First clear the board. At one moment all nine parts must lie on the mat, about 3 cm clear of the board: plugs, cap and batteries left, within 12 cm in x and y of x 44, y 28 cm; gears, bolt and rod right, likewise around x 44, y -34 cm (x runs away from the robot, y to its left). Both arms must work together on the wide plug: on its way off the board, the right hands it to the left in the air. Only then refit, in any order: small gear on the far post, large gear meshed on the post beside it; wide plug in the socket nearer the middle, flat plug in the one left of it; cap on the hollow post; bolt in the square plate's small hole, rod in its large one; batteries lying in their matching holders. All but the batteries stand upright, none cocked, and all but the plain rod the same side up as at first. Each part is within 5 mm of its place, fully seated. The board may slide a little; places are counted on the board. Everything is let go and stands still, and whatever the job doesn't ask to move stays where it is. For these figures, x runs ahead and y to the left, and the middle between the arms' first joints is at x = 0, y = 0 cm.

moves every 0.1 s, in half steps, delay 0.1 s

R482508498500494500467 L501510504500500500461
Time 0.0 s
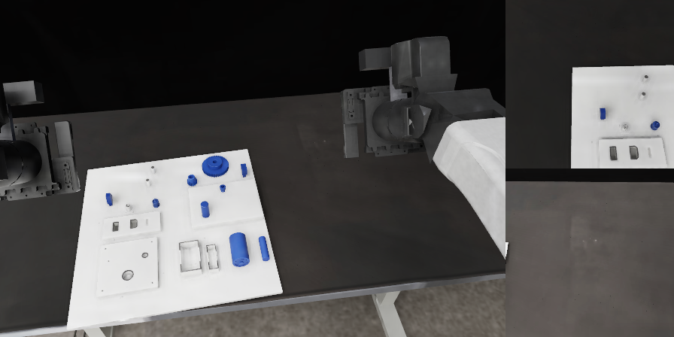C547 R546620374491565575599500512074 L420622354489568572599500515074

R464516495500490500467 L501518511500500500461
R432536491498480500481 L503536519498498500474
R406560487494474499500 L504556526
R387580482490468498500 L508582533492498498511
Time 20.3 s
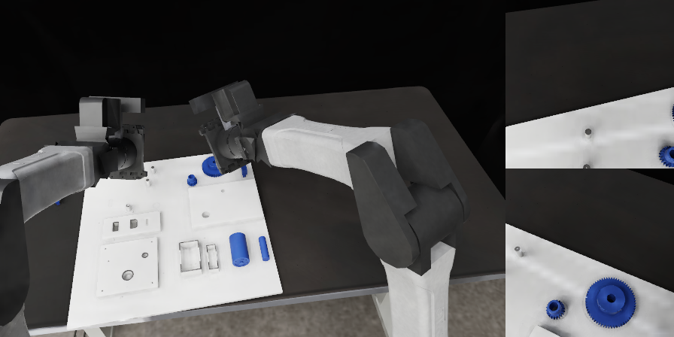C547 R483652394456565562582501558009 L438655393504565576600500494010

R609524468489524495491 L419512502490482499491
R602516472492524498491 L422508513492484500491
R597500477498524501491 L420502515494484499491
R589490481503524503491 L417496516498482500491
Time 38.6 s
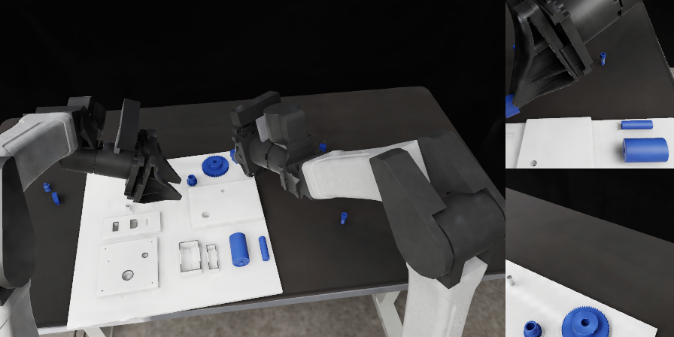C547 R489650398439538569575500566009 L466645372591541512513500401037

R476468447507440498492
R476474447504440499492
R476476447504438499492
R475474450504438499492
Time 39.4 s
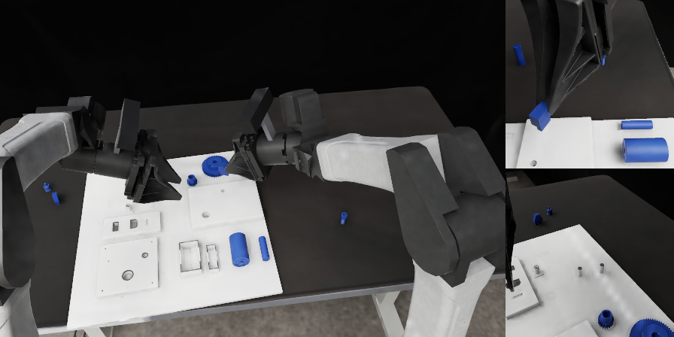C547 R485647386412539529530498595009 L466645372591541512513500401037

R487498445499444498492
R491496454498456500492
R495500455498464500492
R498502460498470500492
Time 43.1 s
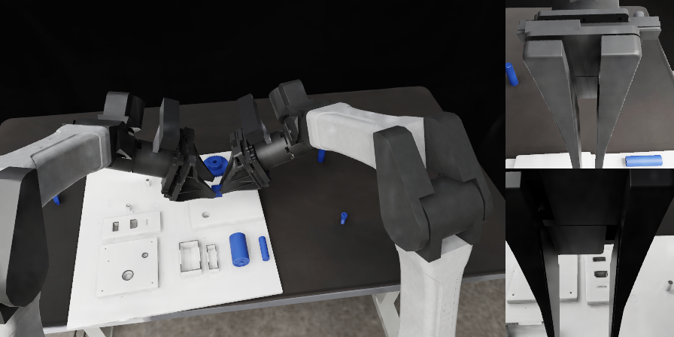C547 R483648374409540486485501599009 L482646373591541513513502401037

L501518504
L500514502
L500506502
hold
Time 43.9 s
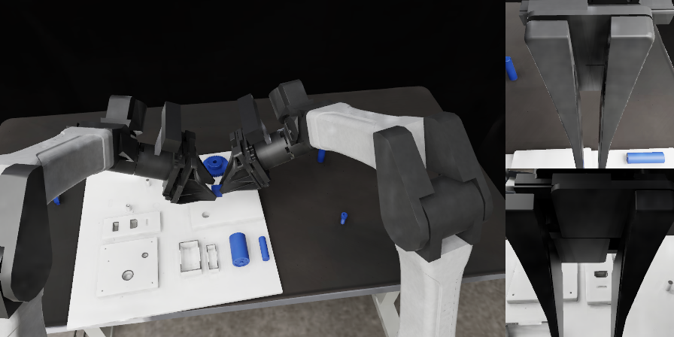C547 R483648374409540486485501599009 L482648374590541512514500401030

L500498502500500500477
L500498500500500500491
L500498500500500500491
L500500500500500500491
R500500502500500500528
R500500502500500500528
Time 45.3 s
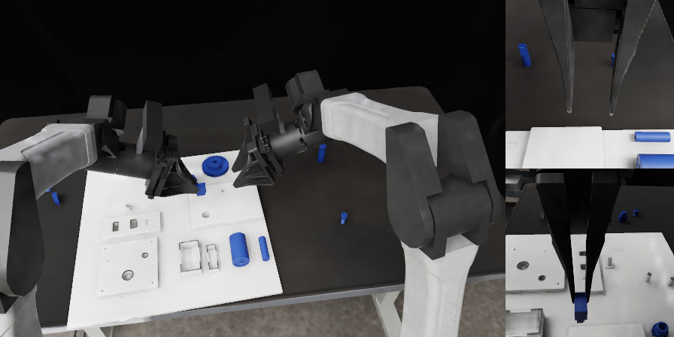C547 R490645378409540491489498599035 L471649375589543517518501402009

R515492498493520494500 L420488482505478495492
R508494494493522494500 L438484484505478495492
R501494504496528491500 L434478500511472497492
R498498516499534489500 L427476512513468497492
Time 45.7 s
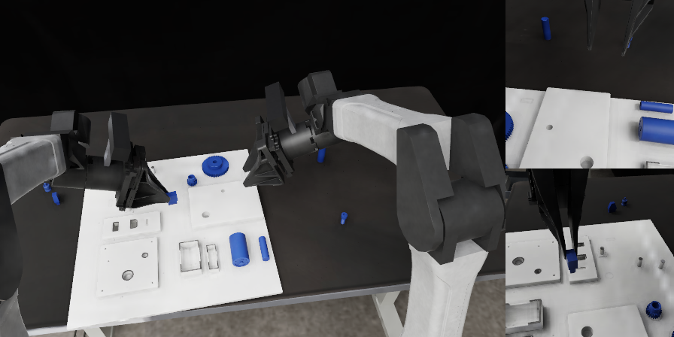C547 R494644379409542497497502600035 L458651373586543526530498405009

R497502520498532491500 L433480512511470497492
R496506524498534491500 L424486516511466499492
R495506530497538489500 L417490516510464501491
R496504524499534489500 L429488513510468502491
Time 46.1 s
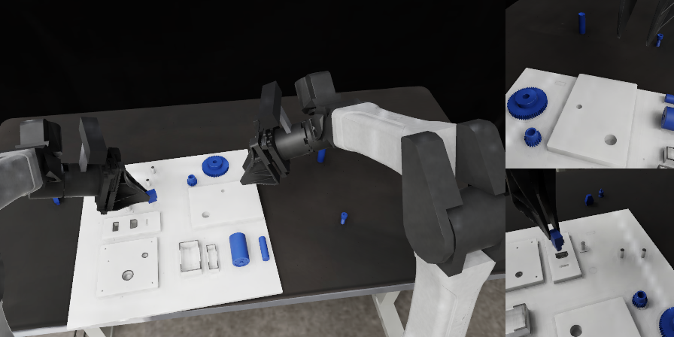C547 R493645381411546508511504599035 L448652374582541540544499410009

R494502523499536489500 L420488515510464502492
R496502526499538489500 L415486518510462502491
R498502522498536491500 L426486514510466502491
R497508526498536491500 L418488514508464502492
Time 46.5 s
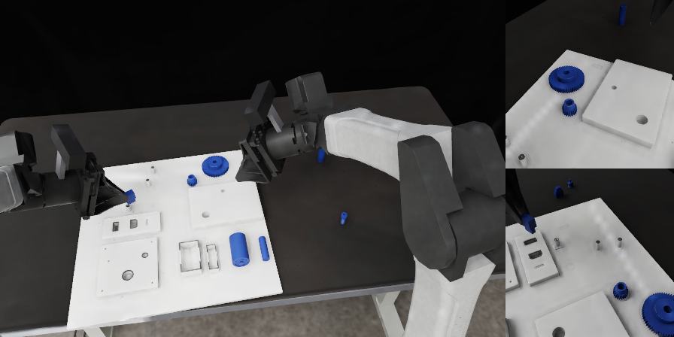C547 R491647384416551520526505596035 L436654375574541554559499420009

R499512529496540491500 L414488513510462502491
R499510527496536491500 L425486510510466502491
R497516526494536490500 L419494510507464504491
R497522528495538488500 L417498512505462503491
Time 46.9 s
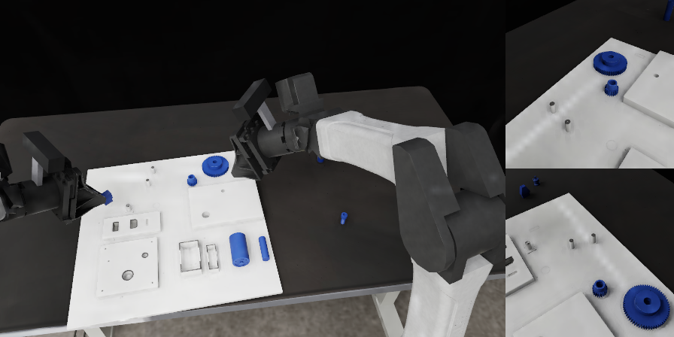C547 R490648388422554532541505591035 L425656376563541566573499431009

R497522528494534490500 L423498511506466501491
R497522530495536488500 L415504509504462501491
R496522534495540488500 L411512508502460500491
R498516532496536491500 L422516507500466500491
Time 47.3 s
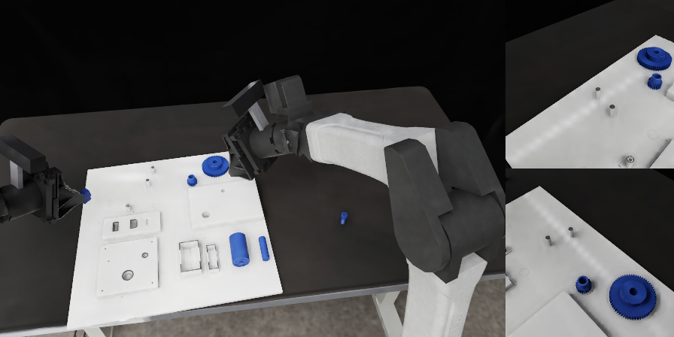C547 R489650390431559541554505584035 L413657378550541576584500445009

R496516532496538491500 L418524506500462498491
R497516534494540490500 L417524504500460498491
R499516529496536491500 L431518503500464500491
R500520523494532490500 L448528503502474500491
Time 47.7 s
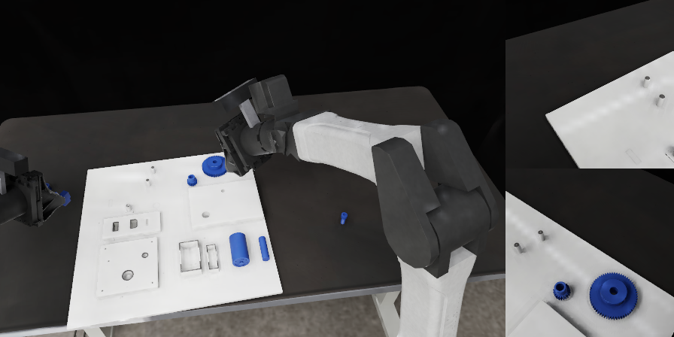C547 R488651394441563551567504574035 L401661379536542584592499461009

R505524514492530490500 L464534503504484501491
R505528514490528489500 L475544500502490500491
R506528508490524489500 L478542497500492500491
R508528502490520489500 L480528497502494500491
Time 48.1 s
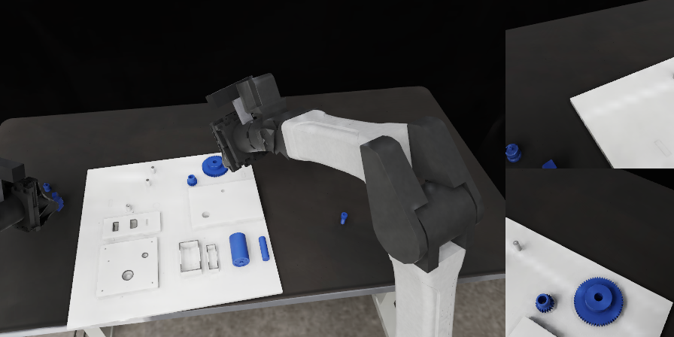C547 R487652397449564557576502565035 L397667379530542586595499468009

R509526498492518490500 L484516498503494503491
R507526498492516492500 L486514497505496503491
R507524498492514492500 L491516496
R504524499492512492500 L491520494
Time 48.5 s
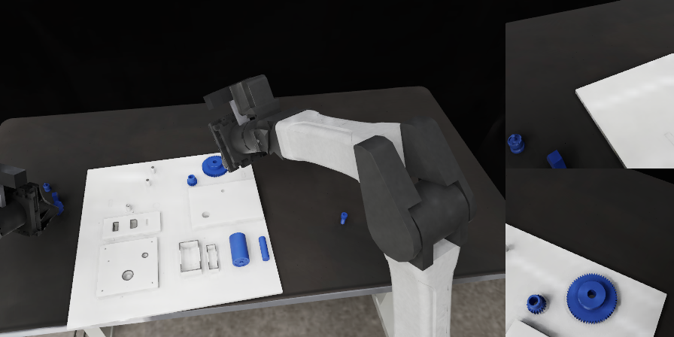C547 R487654398455566559580502559035 L396670380528542586595500469009

R504524499492512492500 L493522494
R505524497492512492500 L493518494
R503522495493508494500 L491510494
R505520495493506494500 L493504494
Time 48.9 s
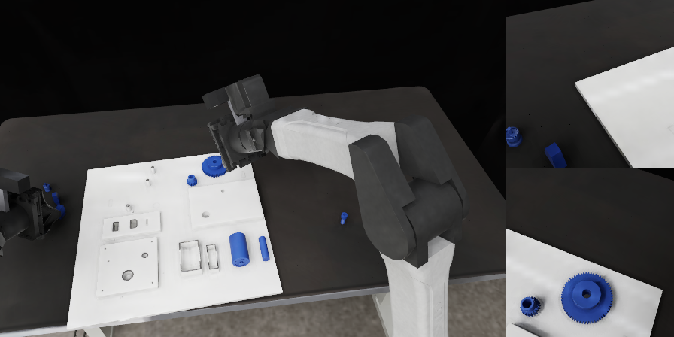C547 R487655399458568561583501556035 L396673380528542586595500469009

R503518495493504494500 L493502494
R503518495493504494500 L494504492
R503518495495504495500 L494504492
R503516495495502497500 L496504493
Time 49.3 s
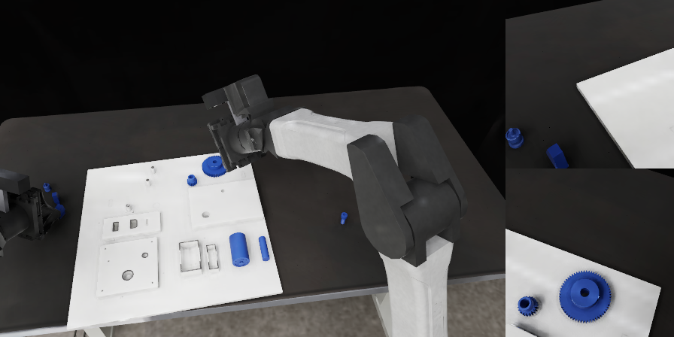C547 R487655399460569561584501554035 L395673380528541587595501469009

R503512495 L497502495
R503508497 L499502498
hold
hold
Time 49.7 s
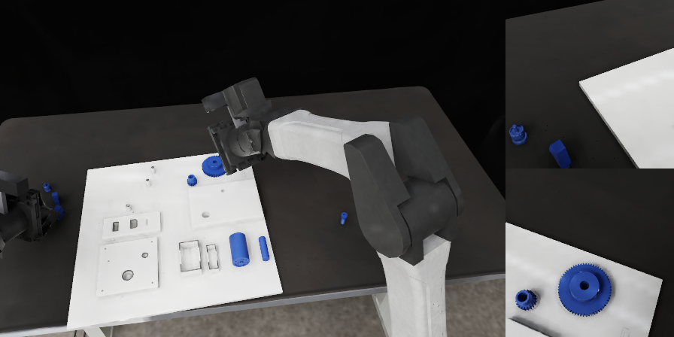C547 R487657398461571559584501554035 L395673379527541587595501470009

hold
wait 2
R487496519502500500515 L500502498499500498536
R474492539504500501515 L500502498499500498536
R458496560504500501507 L500502498498500500531
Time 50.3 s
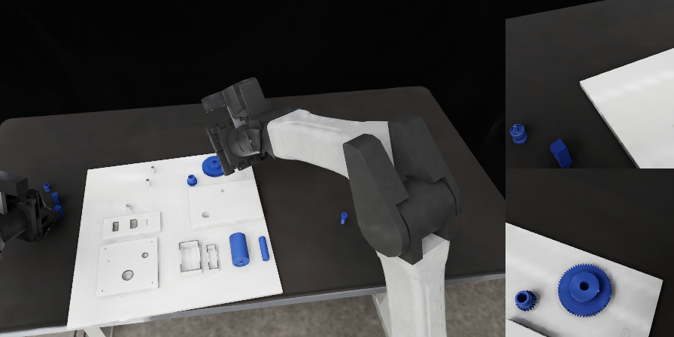C547 R487657399461571559584501554048 L394673379527541587596501470023

R452502568 L502502499498500500510
R460506554 L504502499
R461522548 L500472492502500500500
R463532546498498500500 L494442484505500503500
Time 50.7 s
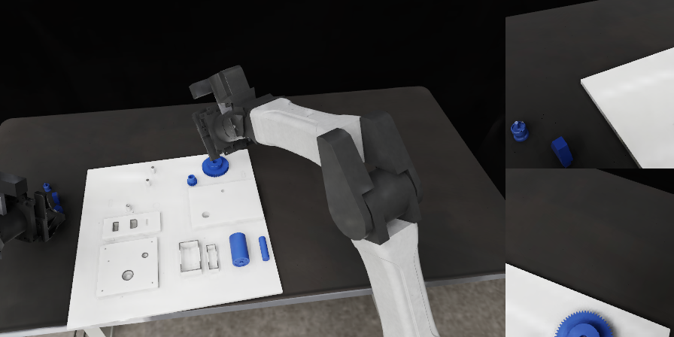C547 R479658411460568561584501554050 L394674379527541587596500471044

R470528538 L494438484507502506500
R483538516497498497500 L502418476506498508500
R497544497495498497500 L517414465502498507500
R499540496 L525424459499498504500
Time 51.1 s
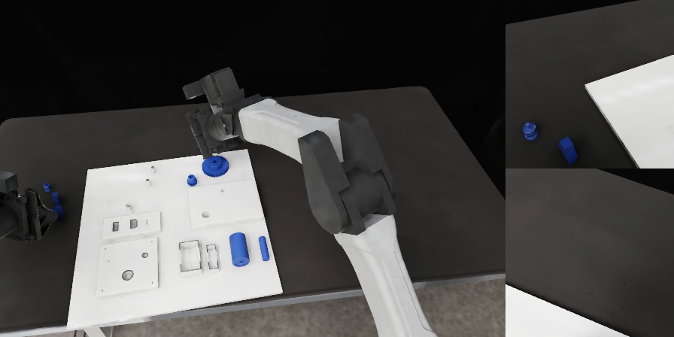C547 R476664416461569561584501554050 L393667376524541588596500473044

R497536497 L542440457495492503500
R497536497 L556460457489486501500
R496534499 L568478453485482500500
R496530499 L573478455482478499500
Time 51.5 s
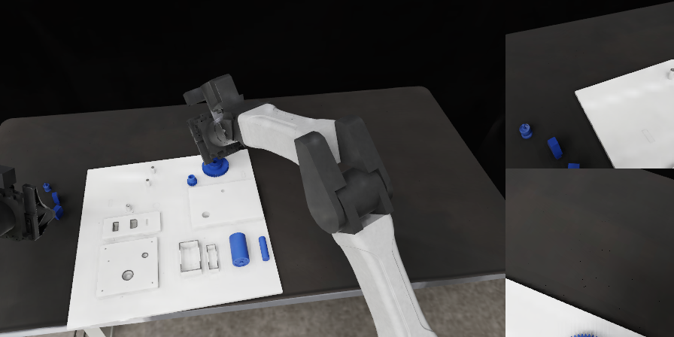C547 R476668416462571559584501554050 L399658369520544588597501477044

R494526500 L567476455480470499500
R494520500 L549480461482470499500
R494516500 L550484457482468498500
R496512501 L552492451480466497500
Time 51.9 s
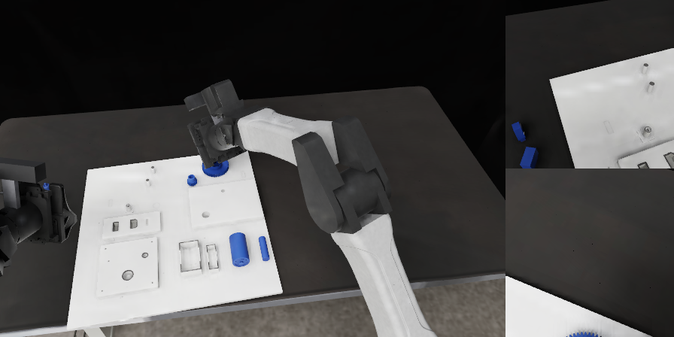C547 R476670416462571559584501554050 L411654363512551585599500486044

R496512499 L559494445478466497500
R496512499 L561484447480466497500
R496512499 L552480451482466498500
R496506499 L542482455484466498500
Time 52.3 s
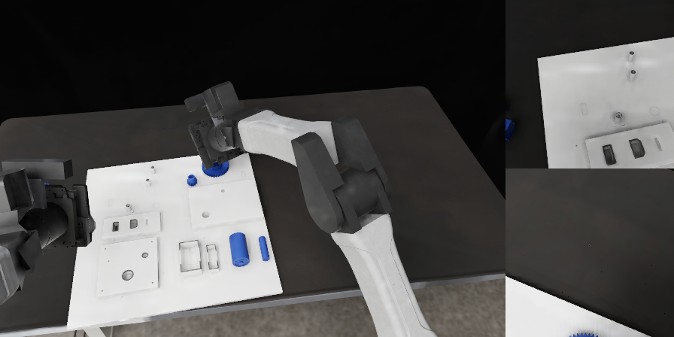C547 R476671416461570560584501554050 L423652356503559581600499497044

L530482464488470499500
L519484472490474499500
L511484480492478500500
L510482486496482501500
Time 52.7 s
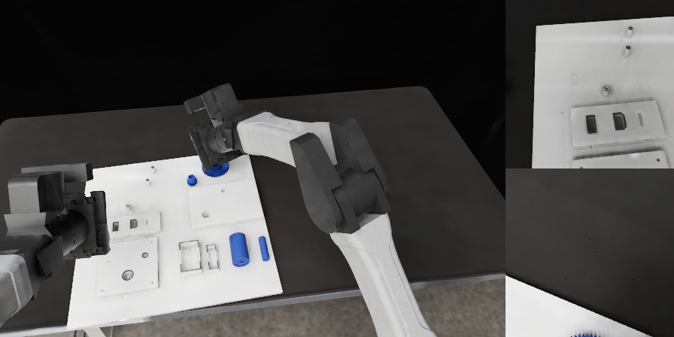C547 R475672416461570560584501554050 L429654350494567574600499509044

L511482490498486500500
L510482492500490500500
L512480495500492500500
L513478497502492500500
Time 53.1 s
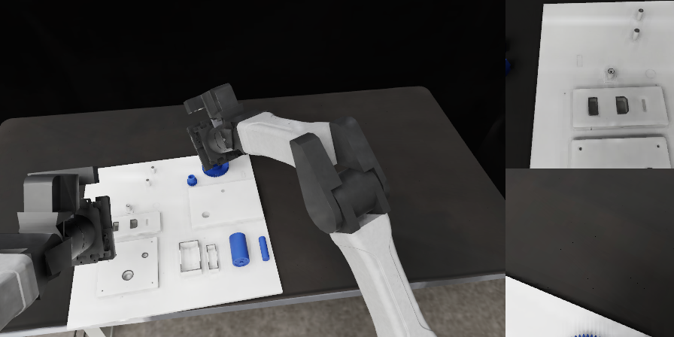C547 R475672416461570560584501554050 L431655347489571569599500515044

L515476500502494500500
L510476502504496499500
L504474507506496500500
L504474509508498500500
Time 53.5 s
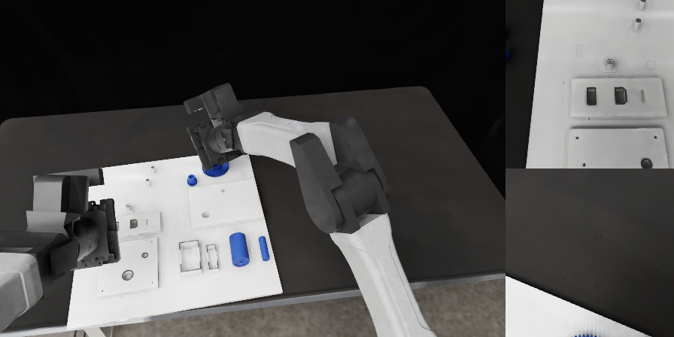C547 R475672416461570560584501554050 L432656345488573567599501517044

L503472511508500500500
L505472512508500500500
L505472512508500500500
L505474512508500500500
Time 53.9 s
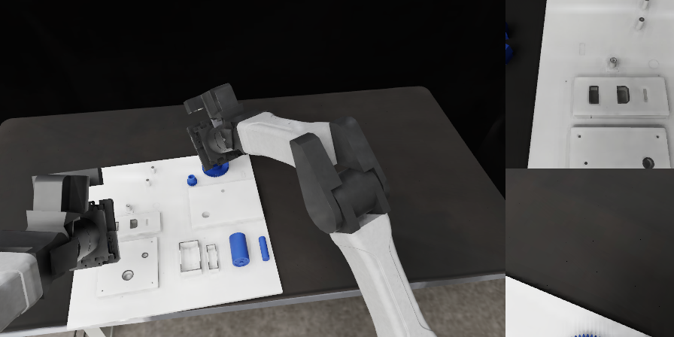C547 R475672416461570560584501554050 L432655345487573567598501518044

L502482509506500500500
L501492504
hold
hold
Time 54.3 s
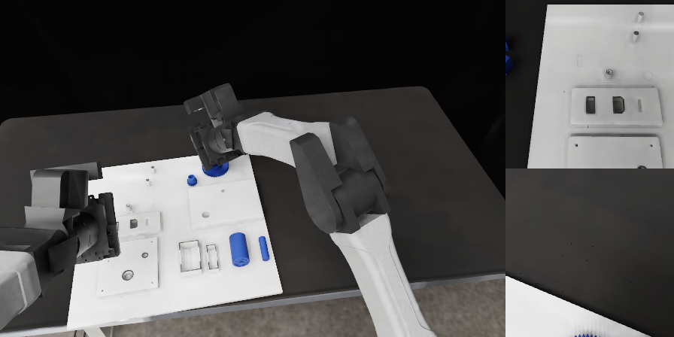C547 R475672416461570560584500554050 L433653346487571569598501518044

hold
R502500499498500500460
R500500500498500500460
R500500500498500500463
R502500500498502500471
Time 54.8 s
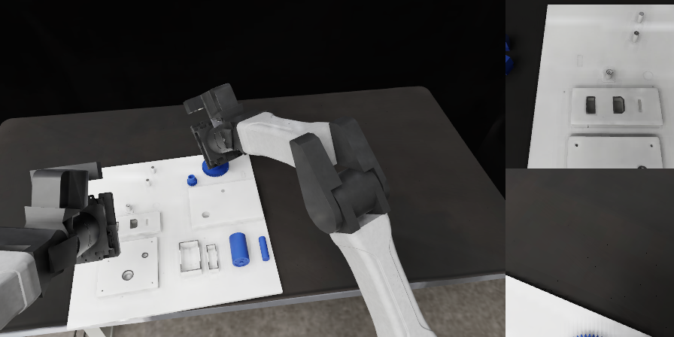C547 R475672416461570560584501554030 L433653346487571569598501518044

R502500500498502500471
R502500500498500500471
R499470504502500500490 L510498501502500500480
R496440507505500503490 L518498501502502500480
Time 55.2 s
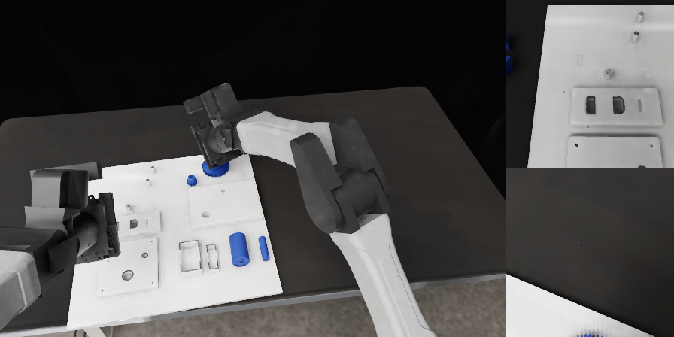C547 R475672415461571559584501554030 L433653346487571569598501518039

R495412513511500507490 L527498501502502499490
R492410516513500507490 L518498501502498499510
R499390512513500507490 L529496501
R504370509513500507490 L543494503
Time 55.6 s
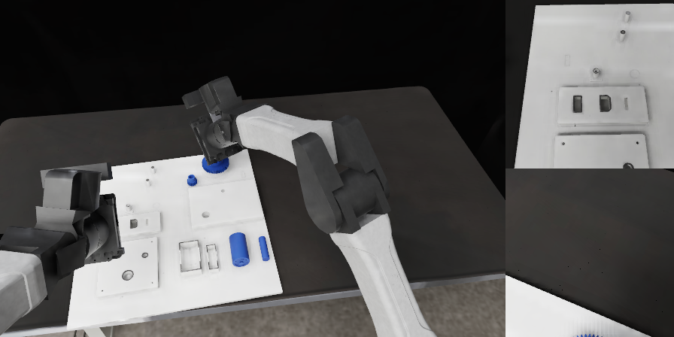C547 R475668415462572558584501554030 L437653346488571570599500516023

R509354506513500507490 L555492502502498499500
R535368501513506507490 L558498498
R562396493511512507490 L555508493498494500500
R588428487505518503490 L556514490496492501500
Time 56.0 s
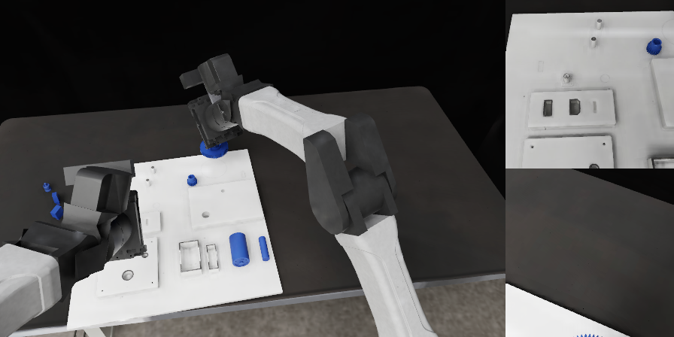C547 R476654415461569560584501554030 L447650347491568572599499514023

R600462488502520500490 L556514490496492501500
R601480493502522500490 L556512491496492501500
R598488490503522503490 L554510491496492499500
R565478498509516504490 L534508494498490501500
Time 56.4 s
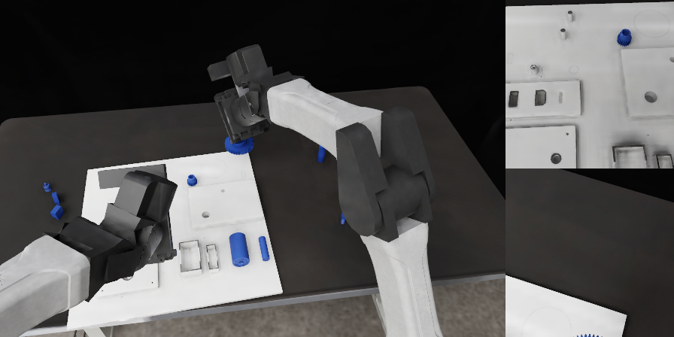C547 R492652412468572561588500547030 L459652346492569572599499513023

R561464505515516508490 L535510492498492501500
R563452514518516509490 L539510493498492501500
R576452509518520509490 L552512490496494501500
R559454513518516509490 L537510493496494501500
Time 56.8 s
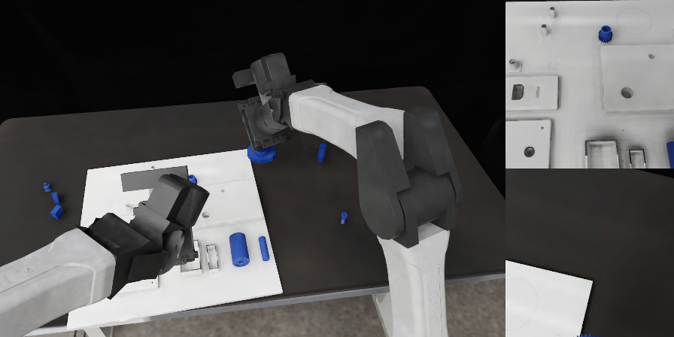C547 R503654409473574561592500540030 L467652345491569572599498514023

R565458512516518508490 L537510493495494503500
R568464509517518506490 L539512493497494503500
R580468502515520506490 L554514491497496503500
R561466505515516506490 L537514491497496503500
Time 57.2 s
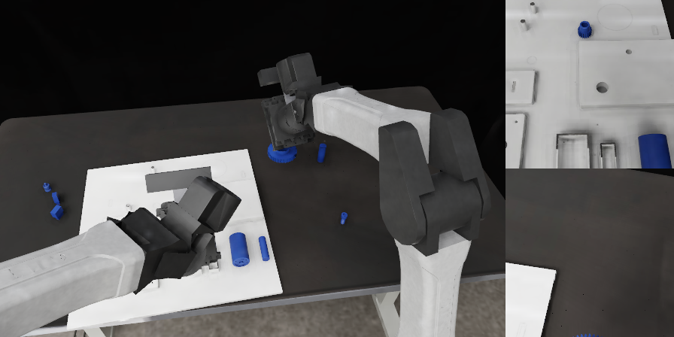C547 R515653408478573564595500532030 L476652345492569572599498514023

R565464510517516506490 L535512492497494503500
R567464511517516506490 L539512493497494503500
R582470502516518504490 L553514493497496503500
R563468506516514504490 L539514491
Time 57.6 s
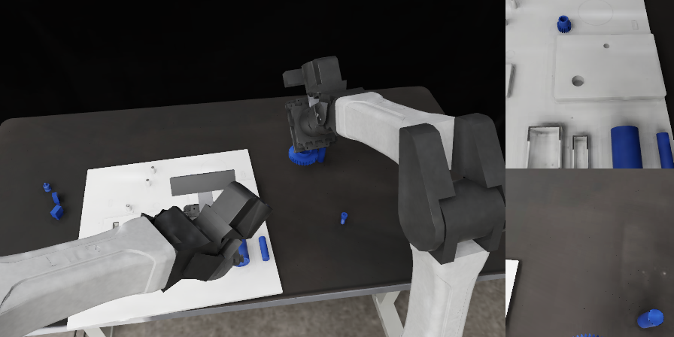C547 R526653407483573566597500524030 L485653344492569572599498514023

R558488508516514504490 L537516493497496503500
R551506509516512504490 L539516493497494505500
R554524506516512504490 L553518493497496505500
R539538508514508503490 L556520490
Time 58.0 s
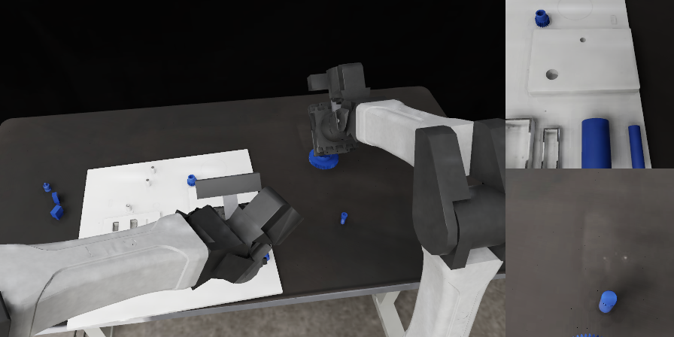C547 R537656405489573567599500516030 L494654343492569572599497514023

R525536517516504502490 L544520490497496503500
R504528526518500502490 L531518493497496505500
R497530528516498502490 L522518495497496505500
R496532524512498503490 L516516496497496505500
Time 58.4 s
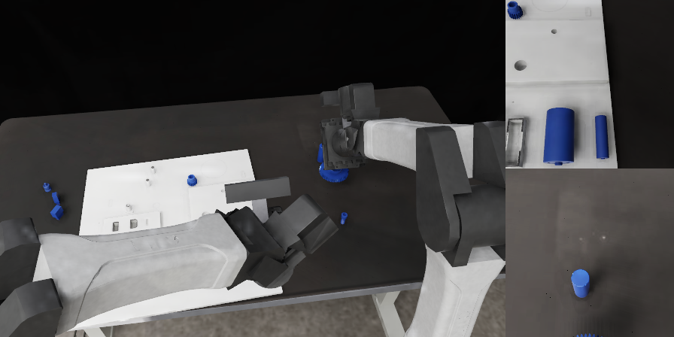C547 R542664405492573568599500512030 L503655342493569572599496513023

R496532516510498502490 L510520494496498507500
R497526514508498502490 L506522493496498507500
R495520513508498502490 L504522493496498507500
R497516514508498502490 L504522493496498507500
